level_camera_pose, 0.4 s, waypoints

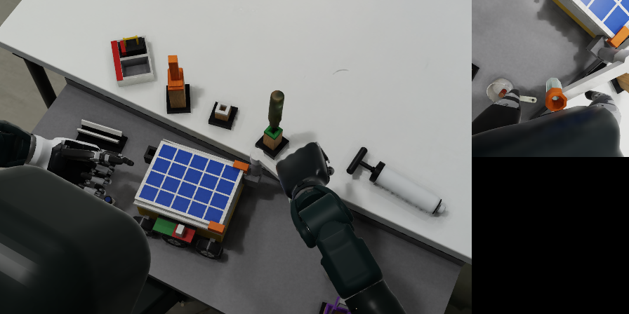R 108 1117 475, -5 100 3, -31 -4 95, 77, tips -22 81 171, -23 177 186, -35 84 132, -58 91 125, -76 101 110. L -199 1119 538, 96 -29 -4, 29 90 32, 35, tips 35 79 176, 42 151 193, 45 88 133, 67 94 123, 84 103 107. Camera 1214, 0 90 44, 100 0 0
R527779369495600503469496595077t500500500i500500500m500500500r500500500l500500500 L450780384596471496529590532035t500500500i500500500m500500500r500500500l500500500

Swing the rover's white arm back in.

R514780362496600502469497595082 L444779377580466451557567546041t500501500i500499500
